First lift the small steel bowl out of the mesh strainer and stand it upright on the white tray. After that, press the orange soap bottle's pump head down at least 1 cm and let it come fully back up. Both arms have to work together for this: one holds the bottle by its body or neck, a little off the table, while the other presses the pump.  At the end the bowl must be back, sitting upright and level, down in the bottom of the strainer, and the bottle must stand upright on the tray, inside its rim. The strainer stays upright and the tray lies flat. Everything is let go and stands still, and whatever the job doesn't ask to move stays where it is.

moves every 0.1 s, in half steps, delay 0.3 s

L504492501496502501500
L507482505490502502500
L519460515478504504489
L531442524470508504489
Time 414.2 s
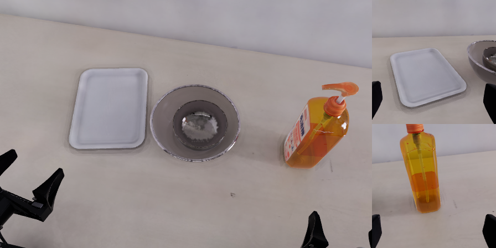C560 R566639280518530594597512477103 L430637306537528589593497463102

L551432541462510505483
L564432553456512507488
L569450560456510507484
L567468560461506508489
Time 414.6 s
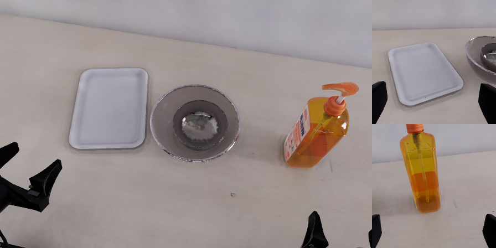C560 R566639280518530594597512477103 L434629310538542582592495460087

L563482559465506509494
L562494557467504509489
L567502558469506508490
L571508557471506508494
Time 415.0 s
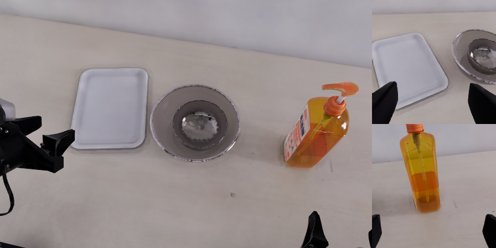C560 R566639280518530594597512477103 L444622320539561569590489458071

L555508540478504504500
L554516536478504504491
L559524539477504507491
L569528547475504507495
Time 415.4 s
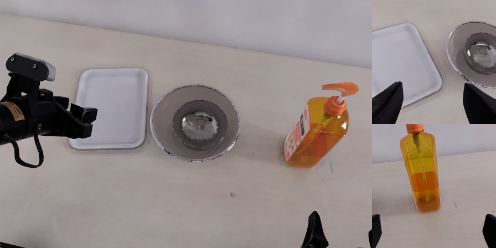C560 R566639280518530594597512477103 L454623329537574557590489457061

L556524536480502504500
L555530532480502504491
L559540531479502506491
L568548535477502507500
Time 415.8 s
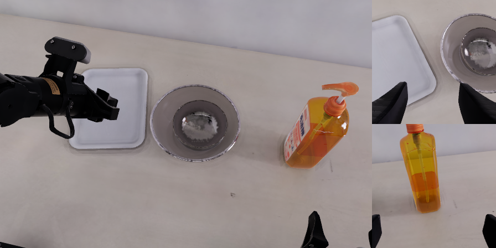C560 R566639280518530594597512477103 L462627336534581547589488456052

L554538526481502506500
L551542522483502505492
L555550522481502506492
L562560526479502506500
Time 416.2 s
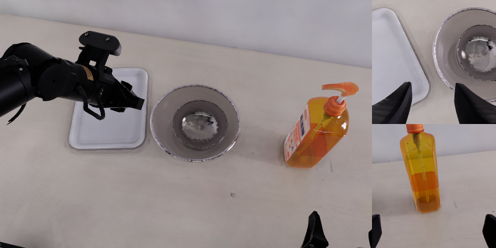C560 R566639280518530594597512477103 L470632341531586539589488456044

L551550518483500505500
L545548511485500505493
L542544508487500505493
L540544508487502505500
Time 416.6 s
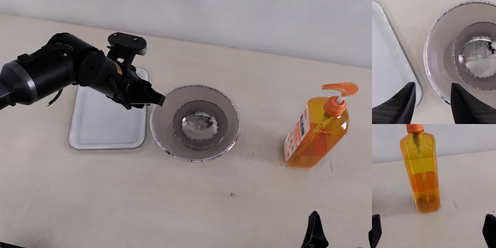C560 R566639280518530594597512477103 L477641346528591531589488456037

L536540507489502504500
L529532504491500504500
L523522502492500502500
L520518500492500502500
